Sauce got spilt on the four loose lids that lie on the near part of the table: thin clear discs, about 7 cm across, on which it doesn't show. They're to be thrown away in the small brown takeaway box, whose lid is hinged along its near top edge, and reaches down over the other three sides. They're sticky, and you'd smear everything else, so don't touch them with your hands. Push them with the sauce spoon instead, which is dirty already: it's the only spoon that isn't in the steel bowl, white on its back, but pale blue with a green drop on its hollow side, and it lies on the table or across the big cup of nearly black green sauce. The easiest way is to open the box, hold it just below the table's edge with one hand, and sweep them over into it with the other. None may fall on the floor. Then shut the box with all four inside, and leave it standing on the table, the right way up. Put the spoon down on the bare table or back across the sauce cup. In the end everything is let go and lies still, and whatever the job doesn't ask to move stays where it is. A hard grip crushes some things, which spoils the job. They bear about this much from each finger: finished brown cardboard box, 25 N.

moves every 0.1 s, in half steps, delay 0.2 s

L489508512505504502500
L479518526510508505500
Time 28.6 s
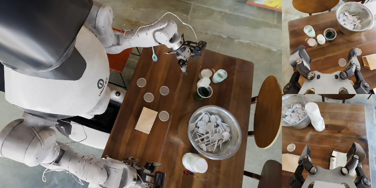C572 R515695210580557483480500402121e393689235 L565689350568556452444498417120e449683389

L462536555521516512490
L447548573527524516490
L443556587532524519485
L440558590532524519490
L437558589532526519486e479430600
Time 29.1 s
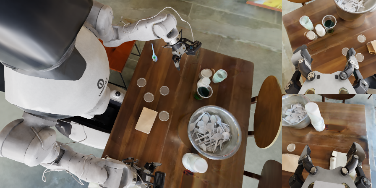C572 R515695210580557483480500402121e393689235 L553700365551573454428507431106e447676402

L437558589532524521491e481418604
L434562590535526522487
L433562588532528521491
L435558588532526519486e490432556
L436556590532526519490e493426555
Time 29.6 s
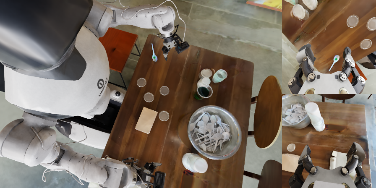C572 R515695210580557483480500402121e393689235 L539713384530589466413510451088e443662419

L429558590533528523486
L430560587533526523491
L437556581530524519488
L434558584531526521491e524412538
L441556569522518516492e519442523
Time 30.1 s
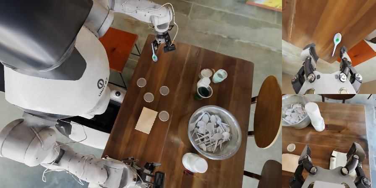C572 R515695210580557483480500402121e393689235 L524726406509599489403506475069e443647429

L453554554515512512500
L470540529507504508500
L486526513e517476507
L499512504e517474507
L494506508
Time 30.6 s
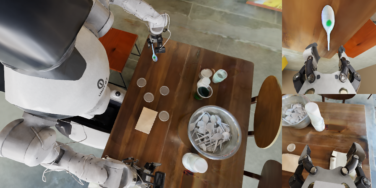C572 R515695210580557483480500402121e393689235 L515737416501600499401501484061e446638433

L497502503
hold
hold
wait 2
L502516499497500499482
L503530497497502499481
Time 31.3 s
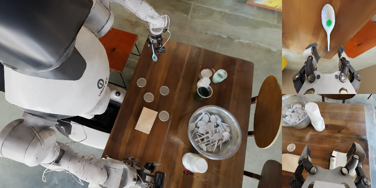C572 R515695210580557483480500402121e393689235 L514738418500600500401500485061e449635434

L500542494498500501472e536486500
L504546492496500499481e547482501
L498534501498502501490
L496524501
L501514497e523490499
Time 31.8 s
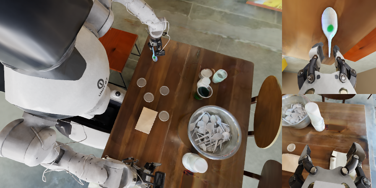C572 R515695210580557483480500402121e393689235 L514747417501600497401500486028e455634434

L501510497e525482500
L499504504
hold
hold
hold
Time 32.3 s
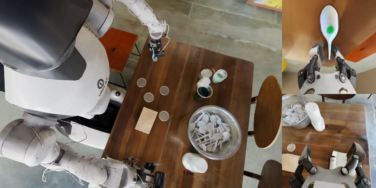C572 R515695210580557483480500402121e393689235 L515749416501600497401501486027e458633434

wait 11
L498504501
L498506501
L496506499
L496506499e508494499
L494506500e508494499
L494506500
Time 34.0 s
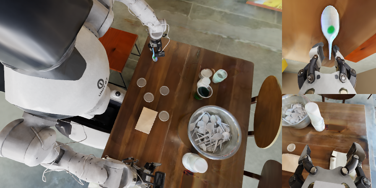C572 R515695210580557483480500402121e393689235 L516749416501600497401501486027e459632434

L494506500
L494506500
L494506500
L494506500
L494506500
L494506500
L494506500
L494506500
L494506500
L494506500
L494506500
L494504500501500502473
L494504500501498502473
L494498500501500502485
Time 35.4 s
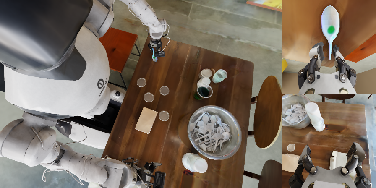C572 R515695210580557483480500402121e393689235 L515749416501600497401501486016e459631434

L497496499500500500493e506496500
L499498498500500500493
L499500496500500500493
hold
L499500496
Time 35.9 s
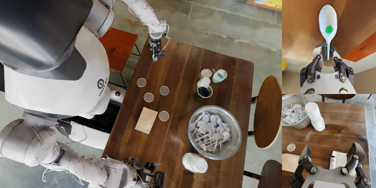C572 R515695210580557483480500402121e393689235 L515749417501600498401500485008e460630434

hold
hold
R500500500500500500460 L499490498
R500500500500500500460 L499480498
R500500500500500500460 L499456498498500501493
R500500500500500500472 L499438496496498501493e486458509
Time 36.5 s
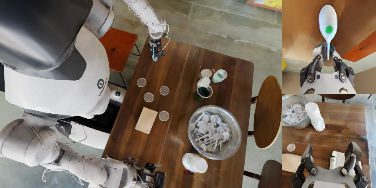C572 R515695210580557483480500402089e393689235 L515747416501600497401500485008e459628434

R496502518501496497540 L500442475487486506493e475482507
R494506538504490494540 L495454453476472510493
R488514576509482489528 L503466434468464511493
R481518599509476484508 L504474425462458513493
R474526615511472483490 L506478426463458515493
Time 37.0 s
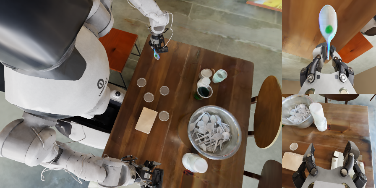C572 R514695217584553490486503401105e388688238 L514733405496598479406489467008e457623435

R472526617512472485489 L506480426463456517493e518490498
R473528619514472485482 L505480427463456517493e515490499
R473524619513472483487 L501480428463458515493
R472530617512472485481 L498482427462456517493
R473528619512470485487 L501480423462456517493
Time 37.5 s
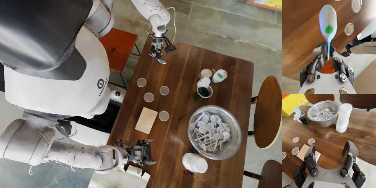C572 R509700247592536517513513402085e374684244 L516727384499582443429460442008e459623435

R472528617512470485482 L501480423461458515493
R474528617511472483487 L500480420461456515493
R474526617511472483481 L498482420462456517493
R474526617512470485487 L499478418459456516493
R476524616511470483482 L501476417459456516493e442562492
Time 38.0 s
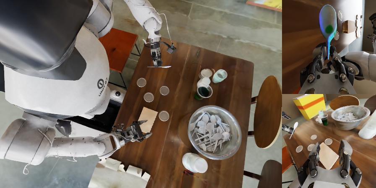C572 R503705277588518544541518410057e370682245 L517721363518558420464429440008e455628435

R476524616511472482487 L501476415459456516493e433572485
R484522607510476486486 L503474415456456515493
R493516597507480489492 L503474415456456515493
R508508578504488494495 L501474417459456516493
R516506564504496499500 L501474417459458516493
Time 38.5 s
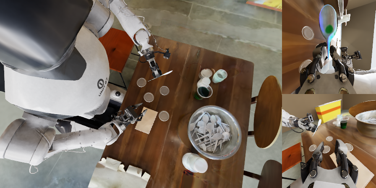C572 R498710305577502564562517424033e375685247 L519715343546531417497407463008e441643431

R517504543 L501480436468468511493
R512502528 L500486456479478507493
R506500513 L502492480491490503493
R502498506 L499496492
hold
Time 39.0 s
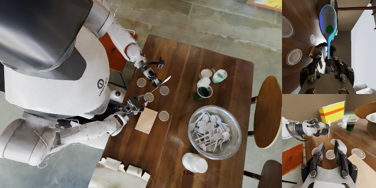C572 R501711315576500565564518425032e381687251 L519711330564518425512402487008e430655423

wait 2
R515500512
R527498524501500497500
R540496537
R546498541
R542496536499500498495
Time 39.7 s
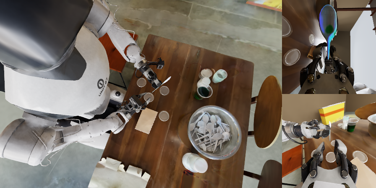C572 R506711319576499565564518425032e385689254 L519711329564517425512402487008e430656422

R535498528499500498495
R518500517
R506500506
R500500500500500500493
R500500500500500500493
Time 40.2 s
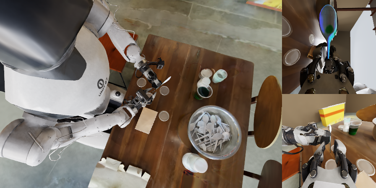C572 R512710325576498565564517425027e392690258 L519711329564517425512402487008e430656422

R500500500500500500486
R500500500500500500487
R500500500500500500490
R500500500500500500493
R500500500500500500495
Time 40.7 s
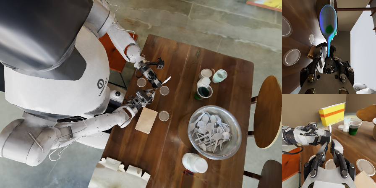C572 R512710325576498565564517425006e392690258 L519711329564517425512402487008e430656422

hold
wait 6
L500500500500500500528
L500500500500500500528
L499500498500500500521
R502500495 L499500498500500500505
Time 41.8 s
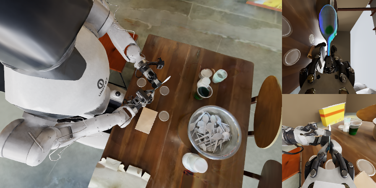C572 R512710325576498565565517426001e392690258 L519711329564517425512402487030e430656422

R502500495
R503500497
hold
L486498515
L474494530
L454492543505508496519
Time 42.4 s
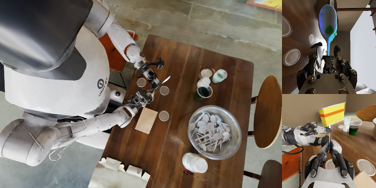C572 R512710325576499565564517425001e392690258 L518710331564517425511401487034e430653424

L439490550509518490519
R496500482498498501500 L456504513519534483517
R493500467 L480514473526544478508
R486500433492498503500 L498512456527548474511
R478500410489496506500 L499512454528552471508
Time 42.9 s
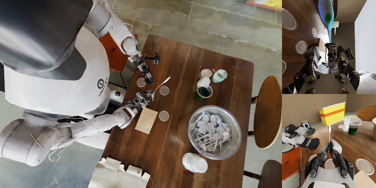C572 R512710322576499565565517425001e390690255 L508710334548520415496403474058e433646428

R478496393489496504500 L502514455528552471512
R476496394489494504500 L502512455526550472508e557528487
R476498392487494505500 L501512453526550472511e555532481
R478498391487494505500 L503510453526550470508
R478498391487496505500 L503508453526550470511
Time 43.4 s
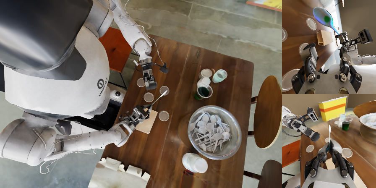C572 R506709297572509569567513427001e384688241 L505715323512537408457418462074e449651427

R478498393487496505500 L503510453526550472508
R476498394487494505500e486464410 L503508448524550473511
R476498392487494505500e489456400 L503508448524550471508
R476498392486494503500 L502508449524550471511
R478498393487494505500 L502508449526552472508
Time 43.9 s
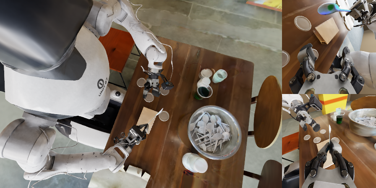C572 R500709269568519570570509429001e380680222 L504720311483560422423443473090e465660417

R478502391487496506500e496438413 L502508449526552472511
R477502389487496505500e499428410 L501506447524552471508
R475502390485494505500 L499508448524552473511
R476500392486494507500 L500510449524552473508
R478500391487494506500e509430440 L500512449524550473511
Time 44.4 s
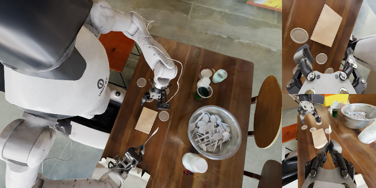C572 R495707242564529571574504433001e379666202 L503724300470583452405468503106e482666398

R479500389487496506500e513428440 L498514450524548473508e570478408
R476502392486494507500 L495520453518538479508e560472422
R477500396487494505500 L498528463516528484500
R487498420491498503500e519442464 L495528474508514493500
R489502444493498504500 L495520480e519484476
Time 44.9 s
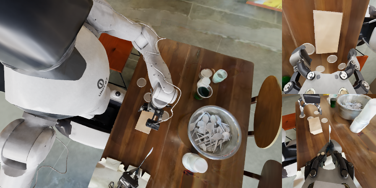C572 R489706216559539571577500436001e381652191 L503729288476595480407484534119e496665378

R492504475 L500512494e519482494
R497502491 L505504502
L503502503
hold
hold
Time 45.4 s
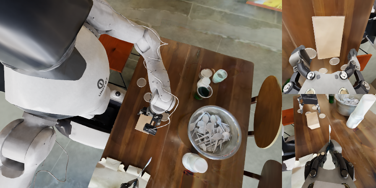C572 R488707209557542570578500437001e384646187 L502731285477595481408485536120e498663373

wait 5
L495512498
L490524495
L483538493e504496488
L480546490e506496485
L490540495
L489532493
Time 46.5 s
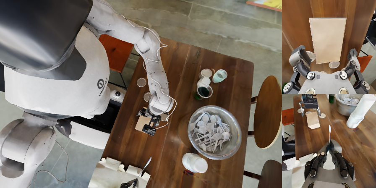C572 R488707209557542570578500437001e384646187 L500738284477595480408485536120e498664372

L490524495
L490520497
L495510498
L495502498
L495500498
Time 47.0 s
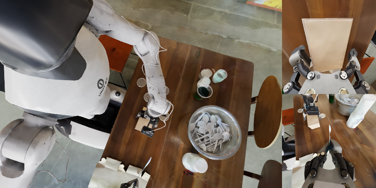C572 R488707209557542570578500437001e384646187 L499744284477595481408485536120e497665370

L495500498
L495500498
L495500498
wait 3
L500500500500502500495
L500500500500502500495
L502500499500500500494
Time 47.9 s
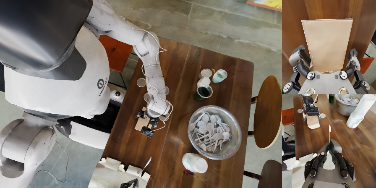C572 R488707209557542570578500437001e384646187 L498744283476595481408485536119e497665370

L503500501500500500494
L503500501500500500494
L502500499500500500494
L502500499500500500495
L500500500500500500495
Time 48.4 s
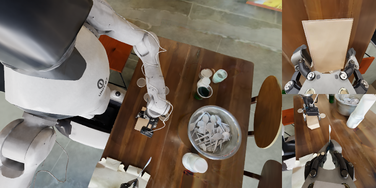C572 R488707209557542570578500437001e384646187 L498744283476595481408485537112e497665370

L500500500500500500507
hold
hold
hold
L500500500500500500514
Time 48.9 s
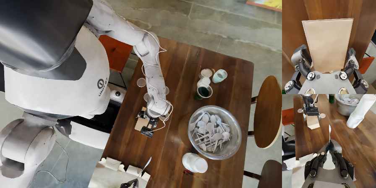C572 R488707209557542570578500437001e384646187 L498744283476595481408485537112e497665370

L500500500500500500509
L500500500500500500506
hold
hold
hold
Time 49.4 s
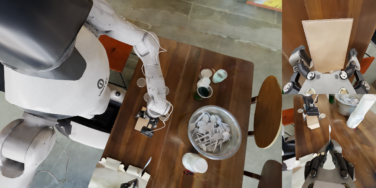C572 R488707209557542570578500437001e384646187 L498744283476595481408485537120e497665370

hold
L500504500
L500506500
L498504501
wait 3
L498502501500500500495
L498500501500500500495
L497500499500500500494
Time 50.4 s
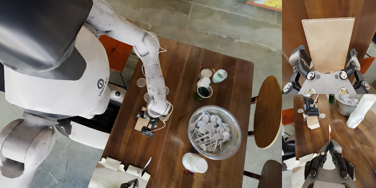C572 R488707209557542570578500437001e384646187 L498745283477595481408485536119e497665370

L499500498500500500494
L500500500500500500495
L500500500500500500495
L501500502500500500507
hold
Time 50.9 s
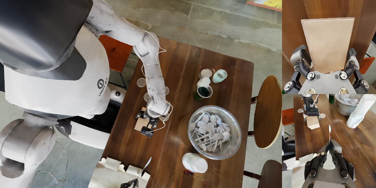C572 R488707209557542570578500437001e384646187 L498744283476595481408485537115e497665370

hold
hold
L502498499498496494500
L504494499496494489500
L504488499492492477500
L506484498489488468500
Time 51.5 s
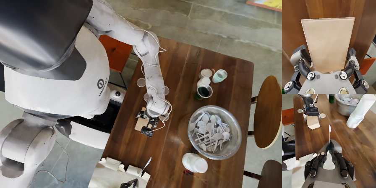C572 R488707209557542570578500437001e384646187 L499744283481596479407489535115e496665372

L497482499488488466500
L495480498488488466500
L494480500490488463500
L494480502491488463500
L490482501492488465500
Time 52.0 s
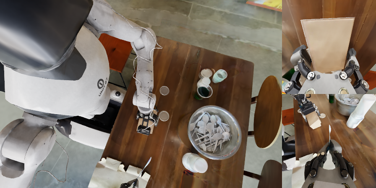C572 R488707209557542570578500437001e384646187 L502739283518594470406525521115e493668378

L489482499492488465500
L485482499495488466500
L483484499495488466500
L486488496496492476500
L485496499499496485500
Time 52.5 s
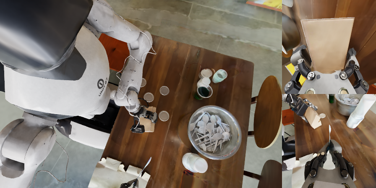C572 R488707209557542570578500437001e384646187 L502733283553579469419558507115e488671378

L497498499499496492500
L496504499
hold
hold
hold
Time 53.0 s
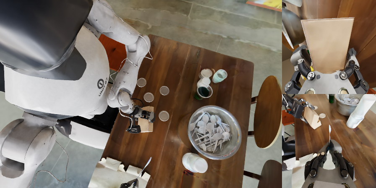C572 R488707209557542570578500437001e384646187 L501733283559575470422563505115e486673376

L500500500500500500514
L500498500500500500506
L496490501499502511505
L492484501497504522500
L499468503492504539500
L499462504491504554500
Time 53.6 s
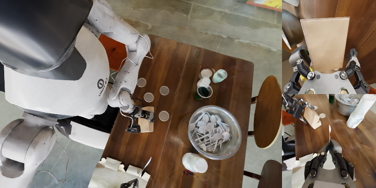C572 R488707209557542570578500437001e384646187 L498732284547582468414551506120e488671380

L520460504488502559500
L531468504489500561500
L543476509490498558500
L543482509492498558500
L536492511494496557493
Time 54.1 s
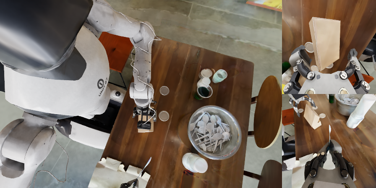C572 R488707209557542570578500437001e384646187 L498726285498592461400501508120e492665386

L527500510493494555493
L516508509493494553486
L510512509495494553486
L509510508498494539486
L510508505500496523486
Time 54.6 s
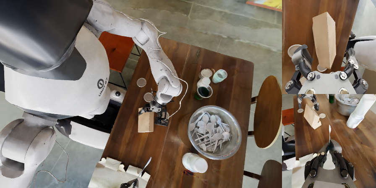C572 R488707209557542570578500437001e384646187 L501726287453576455414450507104e495663385

L502504499498498511486
L499506496499500503486e512488498
L496502495500500500486e513488500
L503502501502502499486
L504498501499500498486
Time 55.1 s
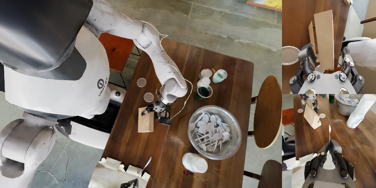C572 R488707209557542570578500437001e384646187 L501728287446570454420441505080e497663382

L502498499499500498486
L500498500500500500486
L500500500500500500491
hold
hold
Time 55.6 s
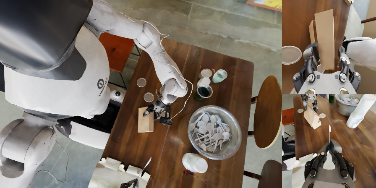C572 R488707209557542570578500437001e384646187 L501727287446570454419441505058e497662382

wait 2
L500500500500500500493
L500500500500500500493
L500500500500500500486
L500500500500500500486
L500500500500500500486
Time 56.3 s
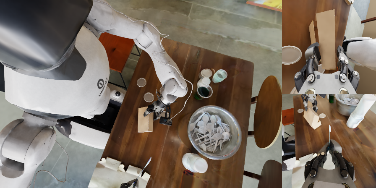C572 R488707209557542570578500437001e384646187 L501727287446570454419441505049e497662382

L500500500500500500487
L500500500500500500493
L500500500500500500493
L501500502500500500493
hold
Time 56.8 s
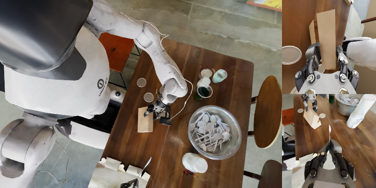C572 R488707209557542570578500437001e384646187 L501727287446570454419441505048e497662382

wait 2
L498496501500500494490
L494494500500500487490
L488488502498500475490
Re510472486 L485484501497500467490
Re511466483 L482482504496502463490
R497502497 L478484503498502463490
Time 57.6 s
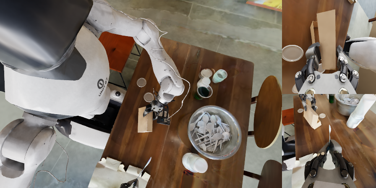C572 R488707209557542570578500437001e384645186 L500724287462579452409459506047e495661388

L476486504498500463490
L474488505498502463490
L472490505498502463490
Re509476489 L472492505498500463490
Re509476490 L470494506498500463490
